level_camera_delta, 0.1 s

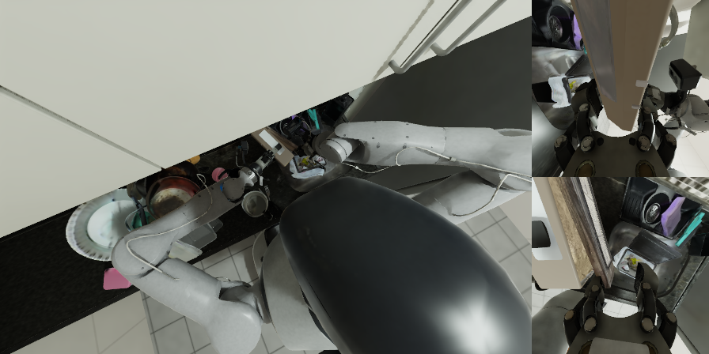R 142 637 302, -29 88 37, 71 -7 70, 51. L 41 632 289, 68 9 72, 19 -98 -5, 63. Camera 886, -1 97 26, 100 1 0

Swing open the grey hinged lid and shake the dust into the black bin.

R504500500500500500499 L499500499500500500459
